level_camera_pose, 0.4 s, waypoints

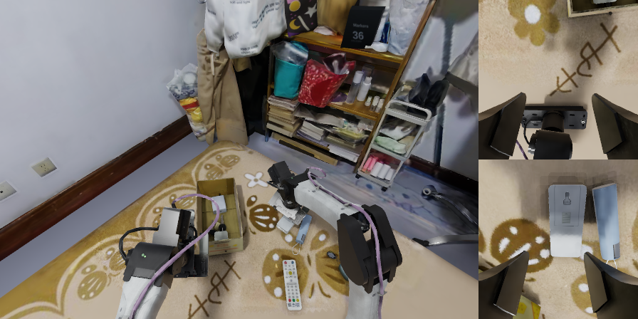R 162 783 490, 23 89 39, 75 10 -66, 71. L -151 677 261, -2 89 46, 100 1 1, 86. Camera 866, -1 72 70, 100 1 0
R540696372523589539575510434071 L462669315498589546600501501086

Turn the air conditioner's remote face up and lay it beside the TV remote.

R541706371526591531576500435071 L462669315498589546600501501087
